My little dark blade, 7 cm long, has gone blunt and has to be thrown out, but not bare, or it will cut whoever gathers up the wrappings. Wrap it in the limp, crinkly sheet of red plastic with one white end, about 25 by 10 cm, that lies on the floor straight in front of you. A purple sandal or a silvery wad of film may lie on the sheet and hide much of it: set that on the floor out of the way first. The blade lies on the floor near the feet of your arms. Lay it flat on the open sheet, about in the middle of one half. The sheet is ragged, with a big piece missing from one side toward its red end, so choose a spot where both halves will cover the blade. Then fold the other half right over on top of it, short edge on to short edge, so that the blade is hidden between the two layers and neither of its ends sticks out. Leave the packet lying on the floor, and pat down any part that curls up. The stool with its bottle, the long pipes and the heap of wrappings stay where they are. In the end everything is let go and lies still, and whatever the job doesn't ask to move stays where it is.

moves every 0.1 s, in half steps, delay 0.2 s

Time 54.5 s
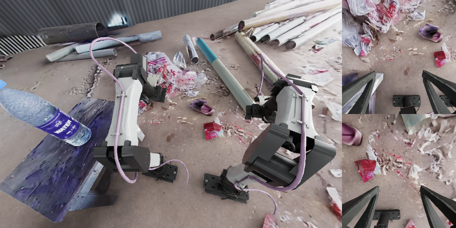C553 R591633328505598519596501472079 L469606355510589545597502475090

R500504500
R501504498
R501504498
R499504497
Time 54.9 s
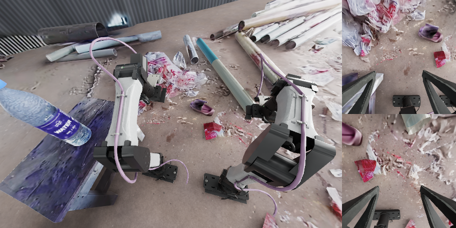C553 R591633328505598519596501472079 L469606355510589545597502475090

R500504500
R500504500
R498504499
R499504497
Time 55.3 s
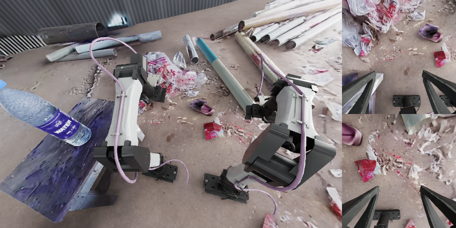C553 R591633328505598519596501472079 L469606355510589545597502475090

R500504500
R498504499
done
